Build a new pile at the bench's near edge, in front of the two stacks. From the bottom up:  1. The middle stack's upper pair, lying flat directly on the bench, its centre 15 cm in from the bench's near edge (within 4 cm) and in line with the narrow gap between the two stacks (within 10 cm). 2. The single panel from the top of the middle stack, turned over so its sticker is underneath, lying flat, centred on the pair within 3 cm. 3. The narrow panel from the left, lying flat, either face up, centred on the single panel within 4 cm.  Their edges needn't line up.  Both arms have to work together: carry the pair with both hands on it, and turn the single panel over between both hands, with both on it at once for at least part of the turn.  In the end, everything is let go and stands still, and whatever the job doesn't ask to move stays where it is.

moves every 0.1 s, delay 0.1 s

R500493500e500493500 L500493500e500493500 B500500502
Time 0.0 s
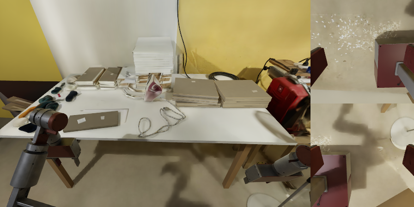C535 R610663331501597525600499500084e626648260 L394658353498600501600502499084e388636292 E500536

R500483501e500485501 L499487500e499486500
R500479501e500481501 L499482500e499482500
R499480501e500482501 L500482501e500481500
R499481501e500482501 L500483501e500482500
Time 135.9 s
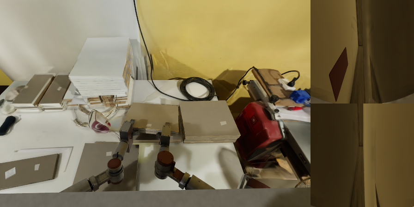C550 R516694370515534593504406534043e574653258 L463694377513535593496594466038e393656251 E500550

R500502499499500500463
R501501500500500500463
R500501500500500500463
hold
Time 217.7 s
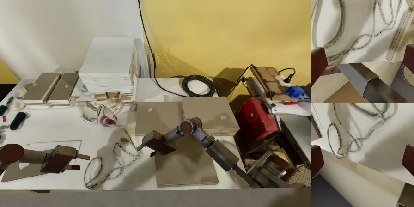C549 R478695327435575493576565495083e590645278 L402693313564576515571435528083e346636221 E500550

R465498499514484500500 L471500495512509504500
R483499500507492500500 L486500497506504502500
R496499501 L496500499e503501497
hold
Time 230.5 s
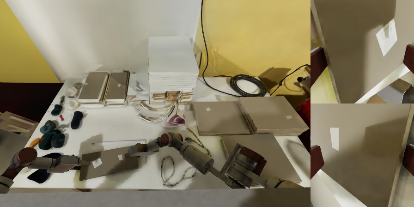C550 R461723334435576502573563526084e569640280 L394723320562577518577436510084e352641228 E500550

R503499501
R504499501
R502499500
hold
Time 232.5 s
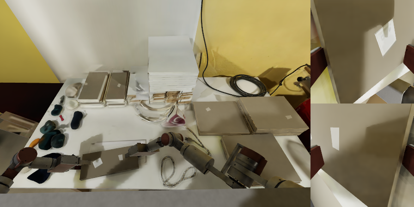C550 R461723334435576501573563526083e569640280 L394722320562577518576436509084e352641228 E500550

R498499500
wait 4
L501499500
L501498500
R499497500 L501498500
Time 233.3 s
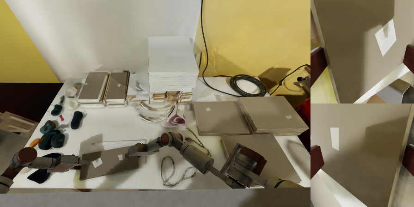C550 R460723334435576502573563526084e569640280 L394722320561577518577436509084e352641228 E500550

R499497500 L501497500
R498496500 L501496500
R498495500 L500496500
R499493499 L500495500
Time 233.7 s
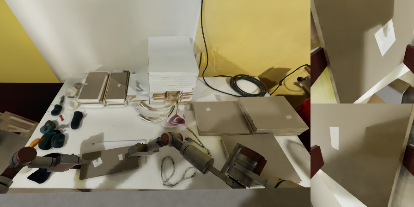C550 R460723334435576502574562527084e569640281 L394721321561577519577437509084e352641228 E500550

R499492499 L501493500
R499492500 L501492500
R499492500 L500492500
R498493500 L500494500
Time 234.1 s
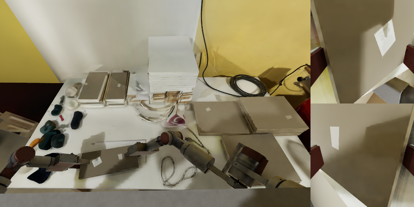C550 R460720334435576501574562527084e570640281 L394718321561577519577437509084e351641227 E500550

R498495500 L501496500
R499497500 L501497500
R499498500
R499498500
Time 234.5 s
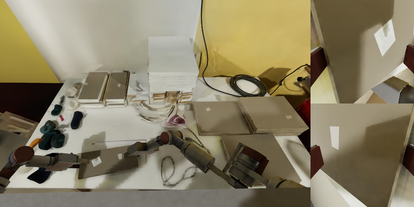C550 R460719334435576501574562527084e571641281 L394717320561577519577437509084e351640227 E500550

R499498500
R498498499
R498498500
R499498500
R499498499
R499498500
R498499500
hold
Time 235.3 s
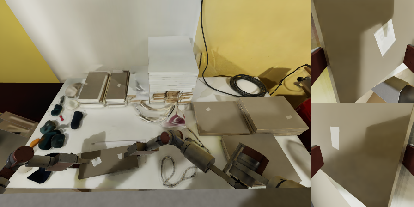C550 R460719334435576501574562526084e571641281 L394717320561577518577437509084e351640227 E500550

R499498500
R499498500
R499498499
R499498499
R498498500
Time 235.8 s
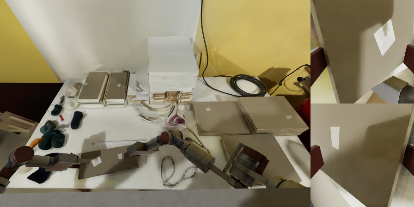C550 R460719334435576501574562527084e571641281 L394717320561577518577437509084e351640227 E500550

R499499500
hold
R498498500
R498496500 L500498500
R499495500 L501496500
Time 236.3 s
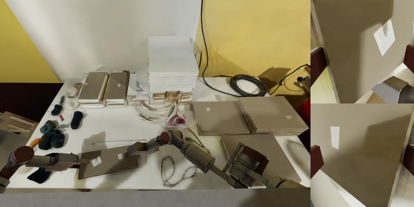C550 R460719333435576501574562526084e571641281 L394717320561577518577437509084e351640227 E500550

R499492500 L501492500
R499489499 L501489500
R499485499 L500487501
R499484500 L500485500
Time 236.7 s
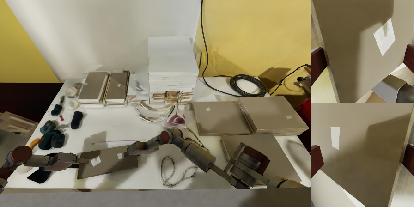C550 R460716333435576501574562526084e572641281 L394714320561577518577437509085e350640226 E500550

R499485501 L501486500
R499487500 L501488500
R499491500 L501491500
R498493500 L500494500
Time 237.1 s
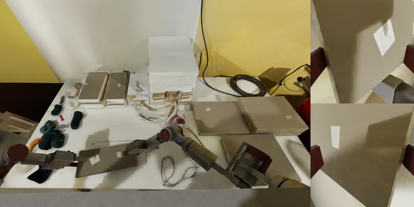C550 R460711333435576501574562526084e574641282 L394709320561577518577437509085e349639226 E500550

R498496500 L500496500
R499497500
R499498499
R498498500
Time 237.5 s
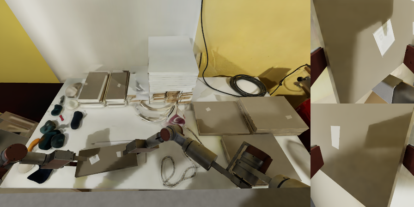C550 R460710333435576501574562526084e574641282 L394708320561577518577437509085e348638226 E500550

R499498500
hold
R499498500
R498499500
R498499499
R499498499
R499498500
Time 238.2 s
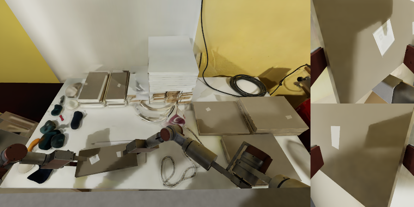C550 R460710333435576501574562526084e574641282 L394708320561577518577437509085e348638226 E500550

R499498500
R499498500
R499498500 B500495500
R498498499 B500490500
R498498499 B500485500
R499498500 B499482500
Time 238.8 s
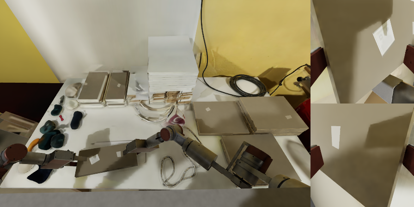C550 R461710333435576501574562526084e575641282 L394708320561577518577437509085e349638226 E500550

R499498500 B499481500
R498498500 B499480500
R498499500 B499480500
R499499499 B499480500
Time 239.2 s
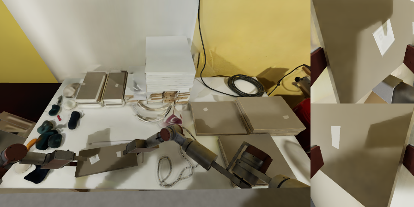C550 R455712334435576501574562527084e570643284 L389709321561577519577437509085e344640226 E500550

R499498499 B499480500
R499498500 B498480500
R498498500 B498481500
R498498500 B498481500
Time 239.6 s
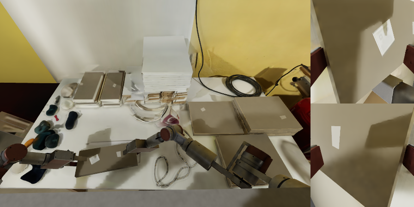C549 R460712336435576502574562526084e574643285 L394710324561577518577437508085e347641229 E500550

R499498500 B498481500
R499498500 B499480500
R499498500 B499480500
R498498499 B499480500
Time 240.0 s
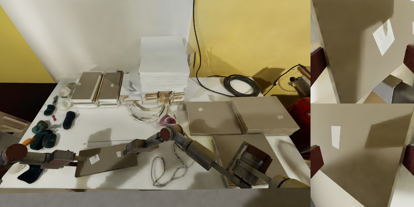C549 R463714335435576501573562527084e578645285 L397712321561577519577437510085e352643226 E500550

R499498499 B499480500
R499498500 B498480500
R498498500 B498480500
B498480500
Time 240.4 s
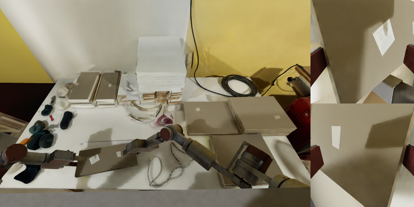C550 R465713334435576501573562527084e579644283 L398711320561577519577437509085e353641225 E500550

B498480500
B499480500
B499481500
B499481500
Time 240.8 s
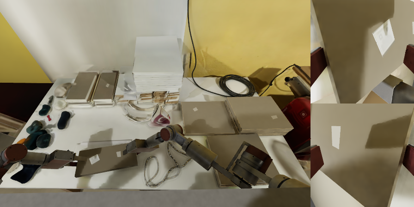C550 R464711336435576501574562526084e578643285 L398709323561577519577437509085e352640228 E500550

B499481500
B498480500
B498480500
B498480500
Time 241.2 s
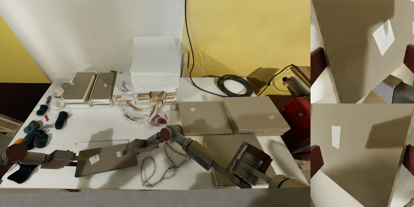C550 R462711333435576501574562526084e576642282 L396709320561577518577437509085e350639225 E500550

B498480500
B499480500
B499480500
B499480500
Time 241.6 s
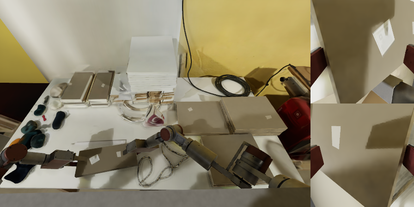C550 R464713334435576501574562526084e578644283 L398711321561577519577437509085e352642226 E500550

B498480500
B498480500
B498481500
B499481500
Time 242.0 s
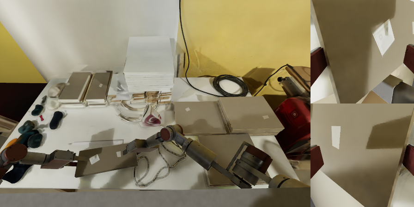C550 R465712334435576501574562526084e579644283 L399710321561577518577437509085e353641226 E500550

B499481500
B499480500
B498480500
B498480500
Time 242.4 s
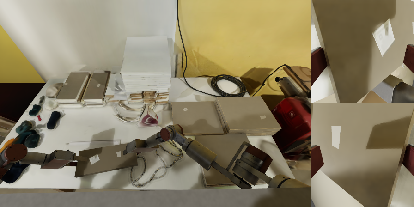C549 R463711335435576501573562527084e577642285 L397709321561577519577437510085e352640226 E500550

B498480500
B499480500
B499480500
B499480500
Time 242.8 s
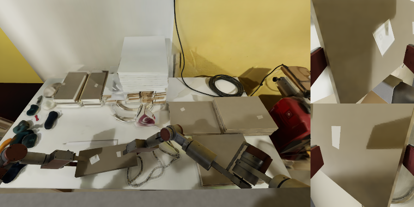C550 R461713333435576501573562527084e575644283 L395711320561577519577437510085e350641224 E500550

B498480500
B498480500
B498481500
B499481500
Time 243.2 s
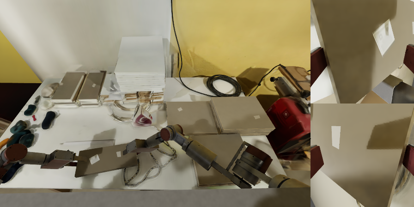C550 R462713334435576502574562526084e576644282 L396711321561577518577437509085e350642226 E500550

B499481500
B499480500
B498480500
B498480500
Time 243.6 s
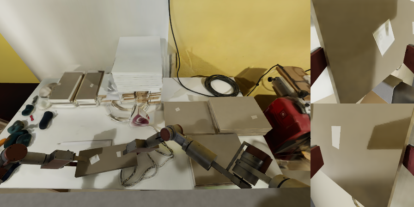C550 R461713334435576501574562526084e575644283 L395711322561577518577437509085e349641227 E500550

B498480500
B499480500
B499480500
B499480500
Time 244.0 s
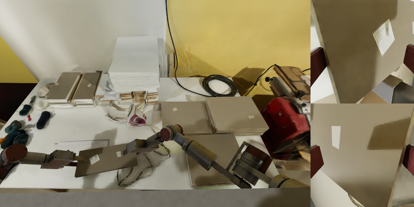C550 R459712333435576501573562527084e573643283 L393710320561577519577437510085e348641225 E500550

B498480500
B498481500
B498481500
B498481500
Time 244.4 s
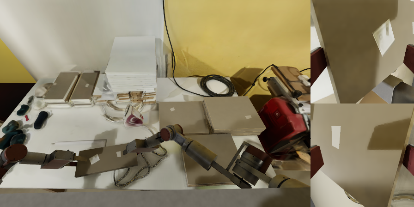C550 R462711332435576501574562526084e576642281 L395709319561577518577437509085e350640224 E500550

B499480500
B499480500
B499480500
B499480500
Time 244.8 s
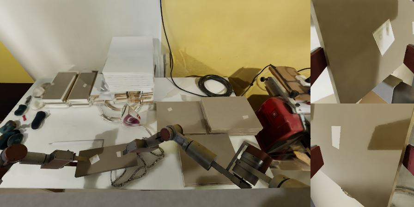C550 R461714332435576500573562528084e576646283 L395712318561577520577437511085e351643222 E500550

B498480500
B498480500
B498485500
B499490500
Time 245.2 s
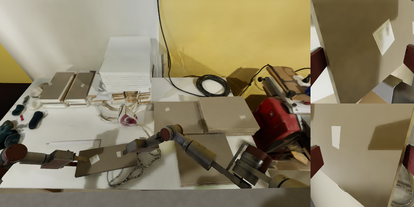C549 R462712335435576501574562527084e576644285 L396710322561577519577437509085e350641228 E500550

B499495500
hold
hold
hold
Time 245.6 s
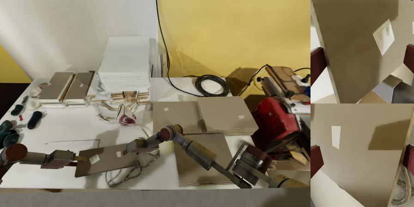C550 R463710330435576501574562526084e577642279 L396709317561577518577437509085e350639223 E500550

R500498500 L502499501
R501497500 L503498501
R503495500 L505495500
R505493499 L507494500
R508492499 L510493500
R512492500 L513492500
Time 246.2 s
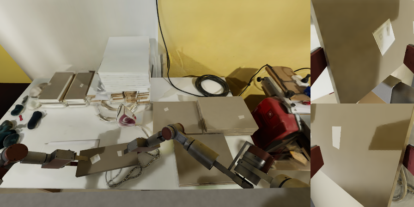C550 R465708331435576502574562526084e579642279 L398707318561577518577437509085e351640223 E500550

R517492500 L518492501
R520492500 L522492501500501500500
R523493500 L525493501
R526493500 L527494502
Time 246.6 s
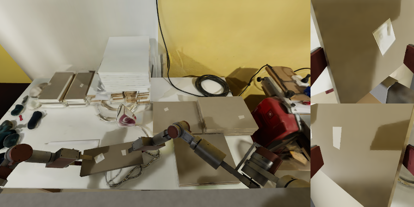C550 R472705331435576502574562527084e587644279 L406704317561577517577437510085e353641223 E500550

R529494500 L529495502500501500500
R530495500 L531495502
R530496501500501500500 L532495502501502499500e523512505
R530496500 L531495502e524512505
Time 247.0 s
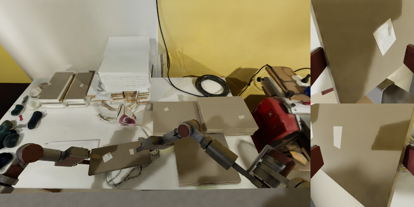C550 R484703331435576502574562526084e597646277 L418703318561577517577437509085e359645225 E500550

R528496500 L529495503
R525496500500501500500 L526495502
R520497500 L521496502
R516497500 L518497501
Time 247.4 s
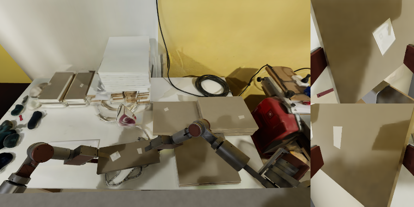C550 R495702331435576503574562526084e606647275 L429701319562577516577437508085e367648227 E500550

R511497500 L513497501
R507498499 L509498501
R503498499 L504499501
L502499501
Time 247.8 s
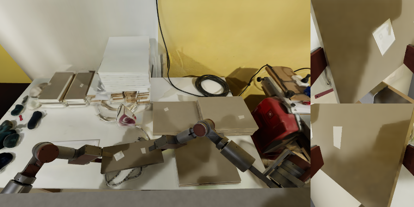C550 R500701331435576503574562525084e610647274 L433701320562577517577437508085e369650227 E500550

L501499500
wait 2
R499498500
hold
Re497501496
Re497501496
hold
